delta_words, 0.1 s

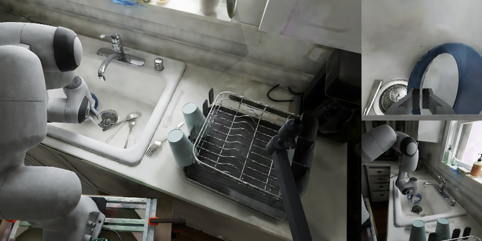R -449 958 623, -16 97 16, -71 -23 67, 4. Camera 848, 0 86 51, 100 0 0

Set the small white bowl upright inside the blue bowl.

R left 2 down 10 away 9 tipaway 1 close 4
